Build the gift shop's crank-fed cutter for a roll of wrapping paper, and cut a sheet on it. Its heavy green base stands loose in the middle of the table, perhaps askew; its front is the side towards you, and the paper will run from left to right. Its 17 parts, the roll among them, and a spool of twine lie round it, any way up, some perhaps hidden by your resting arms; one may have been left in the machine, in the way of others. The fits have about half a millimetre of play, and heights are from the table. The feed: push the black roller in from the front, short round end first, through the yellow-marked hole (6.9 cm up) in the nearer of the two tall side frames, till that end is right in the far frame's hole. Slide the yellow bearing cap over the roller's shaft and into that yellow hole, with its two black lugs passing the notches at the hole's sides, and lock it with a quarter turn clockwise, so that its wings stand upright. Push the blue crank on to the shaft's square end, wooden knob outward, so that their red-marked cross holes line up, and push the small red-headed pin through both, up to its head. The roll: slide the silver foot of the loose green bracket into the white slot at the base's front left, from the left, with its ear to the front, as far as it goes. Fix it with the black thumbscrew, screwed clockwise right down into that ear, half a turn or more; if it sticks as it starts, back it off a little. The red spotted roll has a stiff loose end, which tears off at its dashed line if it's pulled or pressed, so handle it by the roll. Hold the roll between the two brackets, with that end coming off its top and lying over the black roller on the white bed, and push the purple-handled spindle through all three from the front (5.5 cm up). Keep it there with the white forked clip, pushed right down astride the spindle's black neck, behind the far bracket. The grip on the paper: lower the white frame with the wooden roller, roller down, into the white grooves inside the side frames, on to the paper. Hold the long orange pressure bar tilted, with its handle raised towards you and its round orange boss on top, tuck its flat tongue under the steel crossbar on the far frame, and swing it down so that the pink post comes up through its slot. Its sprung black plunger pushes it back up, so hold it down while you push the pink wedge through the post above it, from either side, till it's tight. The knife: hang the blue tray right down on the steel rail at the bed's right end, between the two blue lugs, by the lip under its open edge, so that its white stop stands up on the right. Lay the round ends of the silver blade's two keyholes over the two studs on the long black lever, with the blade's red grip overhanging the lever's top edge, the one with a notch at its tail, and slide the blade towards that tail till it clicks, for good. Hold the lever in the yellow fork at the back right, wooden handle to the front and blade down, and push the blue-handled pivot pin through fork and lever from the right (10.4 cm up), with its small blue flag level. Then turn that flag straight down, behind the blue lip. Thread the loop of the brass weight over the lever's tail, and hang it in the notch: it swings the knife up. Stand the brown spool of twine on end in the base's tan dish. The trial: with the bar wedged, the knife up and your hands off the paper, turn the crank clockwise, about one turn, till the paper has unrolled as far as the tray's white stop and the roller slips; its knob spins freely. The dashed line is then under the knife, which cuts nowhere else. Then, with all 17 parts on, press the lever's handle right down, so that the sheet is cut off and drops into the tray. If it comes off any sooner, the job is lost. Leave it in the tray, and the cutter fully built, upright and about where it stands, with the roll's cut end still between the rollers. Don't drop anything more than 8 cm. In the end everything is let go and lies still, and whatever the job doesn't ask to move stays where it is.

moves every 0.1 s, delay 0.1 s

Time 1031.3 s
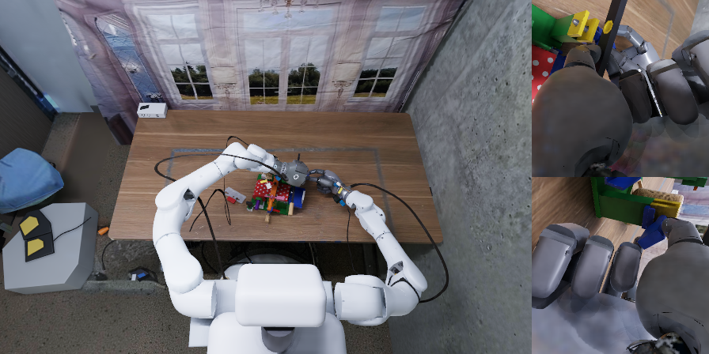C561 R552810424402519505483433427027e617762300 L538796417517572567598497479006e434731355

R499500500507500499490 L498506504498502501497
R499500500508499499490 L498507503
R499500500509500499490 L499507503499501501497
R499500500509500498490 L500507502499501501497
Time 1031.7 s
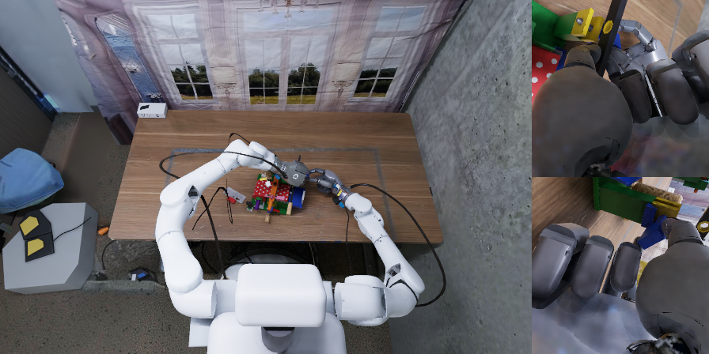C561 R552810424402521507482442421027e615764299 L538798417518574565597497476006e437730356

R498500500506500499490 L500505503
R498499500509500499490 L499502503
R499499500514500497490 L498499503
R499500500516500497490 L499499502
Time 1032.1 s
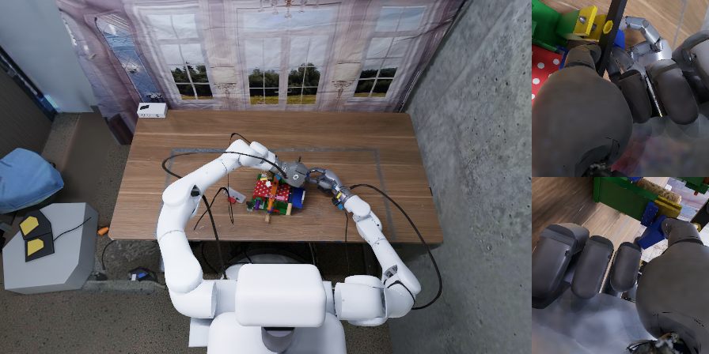C561 R552810424403523510480454414027e613766299 L539800417518575564597498475006e439730357

R499500500516500497490 L499499503
R498500500514499498490 L499499503
R498500500513499498490 L499499502
R497500501508499499490 L499499502
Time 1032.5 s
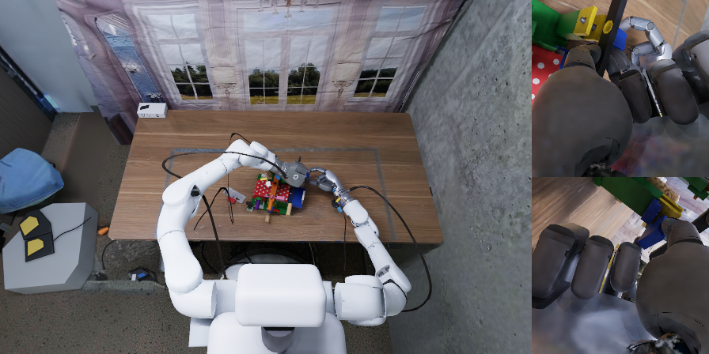C561 R553810424404525515478474406027e607770301 L539800417518575564597498475006e439730357

R497500500 L499499503
R497499500 L499499503
L499499502
L499499502
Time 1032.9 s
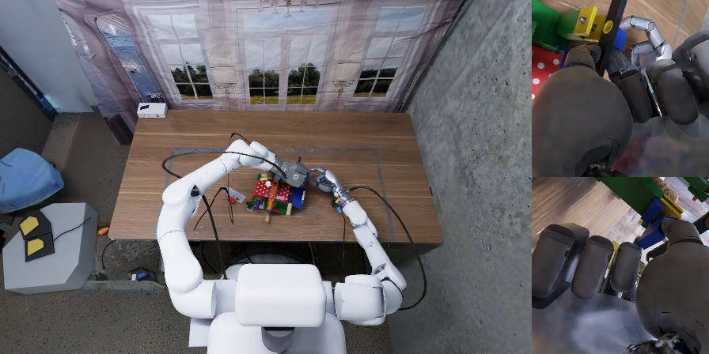C561 R552810424404525516479479405027e605771303 L539800418518575564597498475006e439730357

L499499503
L499499503
L499499502
L499499502
L499499503
L499499502
L499499502
L499499503
L499499502
L499499502
L499499503
L499499503
L499499502
L499499502
L499499502
L499499502
L499499502
L499499502
L499499502
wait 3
R500500500
R501500500
R504500499
R507500499
R506500499
R500500500
R500500500
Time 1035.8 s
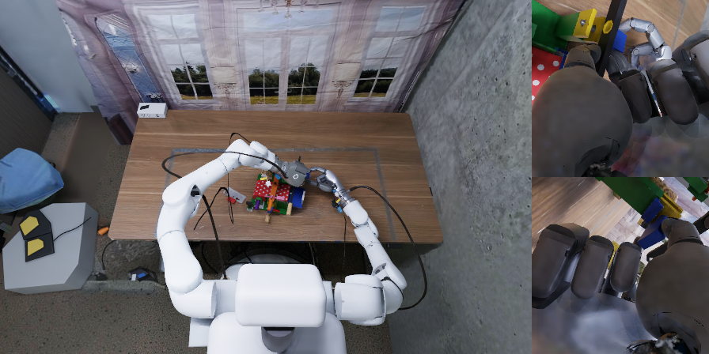C561 R553810424404525516479478405027e605770303 L539800418518575564597498475006e439729357

hold
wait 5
R501500500500501500490
R502500499
R502500499
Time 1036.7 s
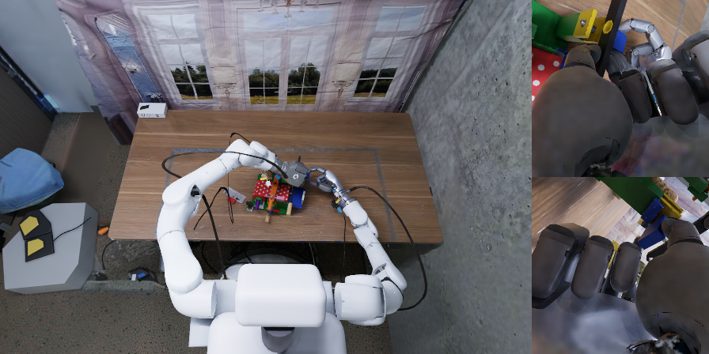C561 R553810424404525516478479405027e605771303 L538800418518575564597498475006e439729357

R503500500
R500500500
hold
hold
hold
R501500500
R501501501
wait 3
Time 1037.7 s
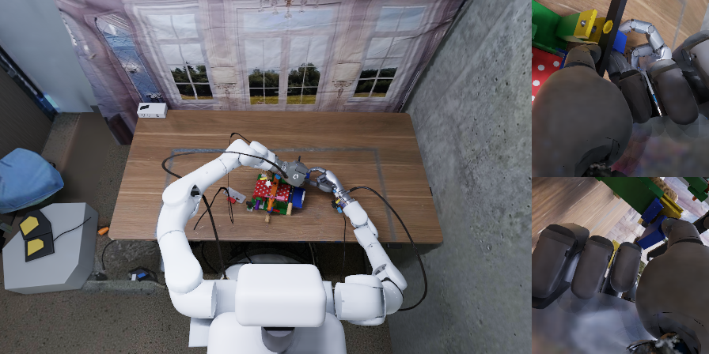C561 R553810424404525516478479405027e605771302 L538800418518575564597498475006e439729357

hold
R502501501
R502501501
R504501500
R505501500
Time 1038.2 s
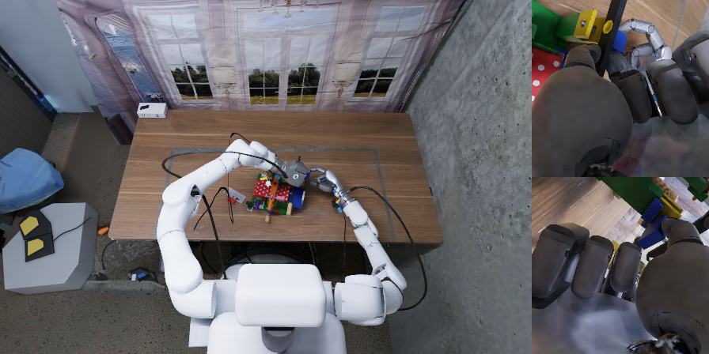C561 R553810424404525516478479405027e605771303 L538800418518575564597498475006e439729357

R507501500
R508500499
R508500499
R508501499
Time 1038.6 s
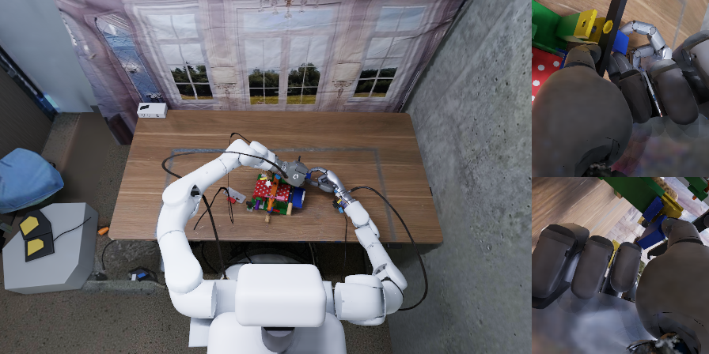C561 R555810423404525516479479405027e605770303 L538800418518575564597498475006e439729357

R508501499
R508501499
R507501499
R507501499
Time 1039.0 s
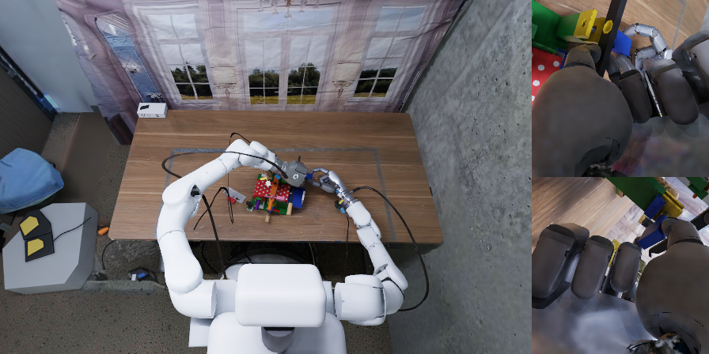C561 R556810423404525516479479405027e606770302 L538800418518575564597498475006e439729357

R506501500
R504501500
R503500500
R503500500
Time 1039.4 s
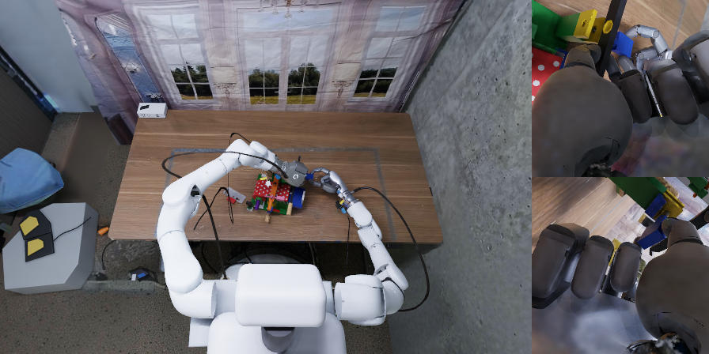C561 R557810423404525516479479405027e606770302 L538800418518575564597498475005e439729357

R503501500
R502501501
R502501501
R502501501
R502501500
R502501500
R503501501
R502501501
R502501501
R502501501
R502501500
R502501500
R502501501
R502501501
R502501501
R502501501
R502501501
R502501501
R502501500
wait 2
R502500501 L500503500500501499497
R503500500 L500506501500501497497
R503500500 L498509501500501497497
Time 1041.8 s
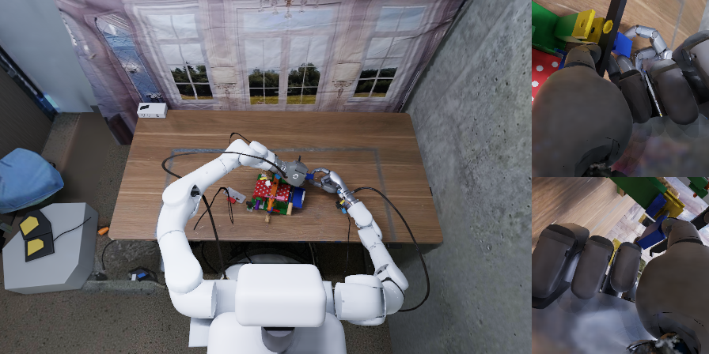C561 R558810423404525516479479405027e606770302 L539800418520574564597497474005e438730357

R503500500 L498511500500501497497
R503500500 L499509499
R502500500 L499508498
R502500500 L500505498
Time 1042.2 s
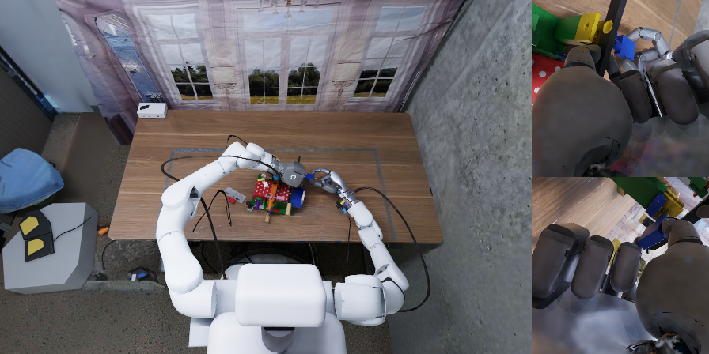C561 R558810423404525516478479405027e606770302 L538803419523573564596493473005e438731356

L500503499
L500502499
L501502499
L501502498
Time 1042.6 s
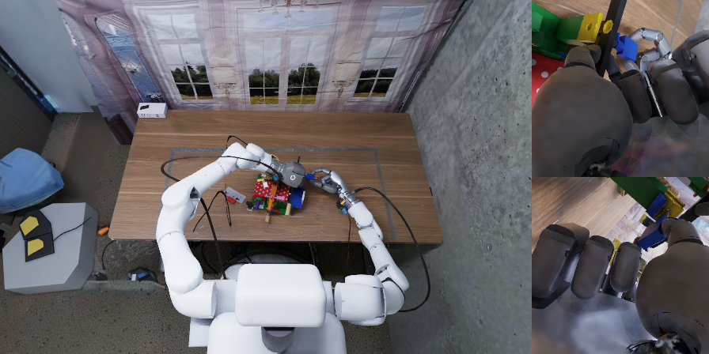C561 R558810422404525516478479405027e607770302 L538803419523573564596493473005e438732356

L501502498
L501501498
L501501498
L501501498
L501501498
L501501498
L501501498
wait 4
L501501500
L501501499
L501502499499500500497
L501502499
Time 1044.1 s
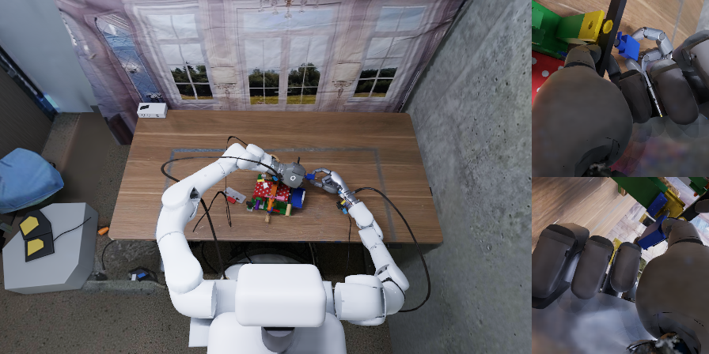C561 R558810422404525516478479405027e607770302 L538804418523573564596494473005e438732356

L501502499
L501503500
L501503500
L501503500
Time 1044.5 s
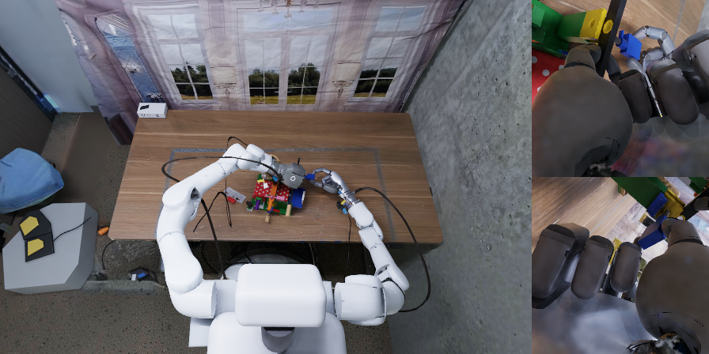C561 R558810422404525516478479405027e607770302 L538805418523574563596493473005e438732356

L501505500
L501507500
L500508500
L500507501
